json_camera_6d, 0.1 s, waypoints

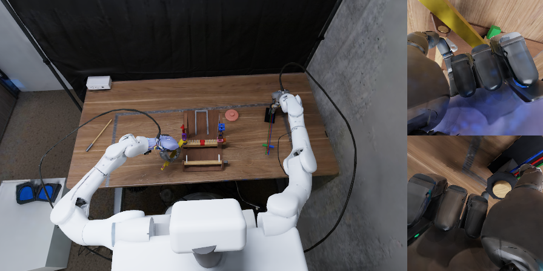R 421 -167 1486, 25 52 82, -22 85 -48, 63, tips -69 -130 238, -66 -205 238, -27 -148 136, -6 -149 133, 15 -156 127. L -145 123 1269, 4 69 73, 50 -64 58, 0, tips -45 169 221, -47 174 224, -23 156 128, -5 159 123, 14 165 116. Camera 1304, 0 -48 -87
{"right": {"position": [0.421, -0.167, 1.486], "rotation": [0.942, 0.062, -0.329, -0.222, 0.851, -0.476], "gripper": 0.063, "thumb": [-0.069, -0.130, 0.238], "index": [-0.066, -0.205, 0.238], "middle": [-0.027, -0.148, 0.136], "ring": [-0.006, -0.149, 0.133], "little": [0.015, -0.156, 0.127]}, "left": {"position": [-0.145, 0.123, 1.269], "rotation": [-0.863, -0.340, 0.374, 0.503, -0.644, 0.576], "gripper": 0.000, "thumb": [-0.045, 0.169, 0.221], "index": [-0.047, 0.174, 0.224], "middle": [-0.023, 0.156, 0.128], "ring": [-0.005, 0.159, 0.123], "little": [0.014, 0.165, 0.116]}}

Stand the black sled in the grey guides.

{"right": {"position": [0.419, -0.169, 1.486], "rotation": [0.941, 0.062, -0.332, -0.221, 0.855, -0.469], "gripper": 0.055, "thumb": [-0.068, -0.133, 0.238], "index": [-0.065, -0.202, 0.238], "middle": [-0.027, -0.148, 0.137], "ring": [-0.006, -0.149, 0.133], "little": [0.015, -0.156, 0.127]}, "left": {"position": [-0.145, 0.123, 1.270], "rotation": [-0.863, -0.341, 0.373, 0.504, -0.644, 0.576], "gripper": 0.000, "thumb": [-0.045, 0.169, 0.221], "index": [-0.047, 0.174, 0.223], "middle": [-0.023, 0.156, 0.128], "ring": [-0.004, 0.159, 0.124], "little": [0.014, 0.165, 0.116]}}
